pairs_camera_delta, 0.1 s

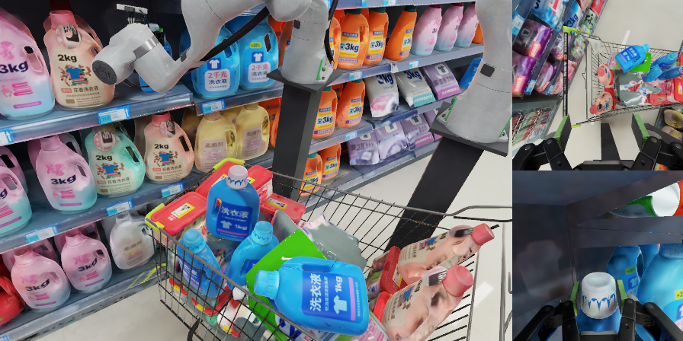R -347 -468 1092, 12 -65 75, 99 13 -4, 53. L 514 -235 455, -34 92 21, -84 -40 37, 88. Camera 1454, 8 -79 -61

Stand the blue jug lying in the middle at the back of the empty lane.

R: position x=-2 y=-1 z=-11 rotation rx=-0.2 ry=+8.8 rz=+6.7 grip=-40
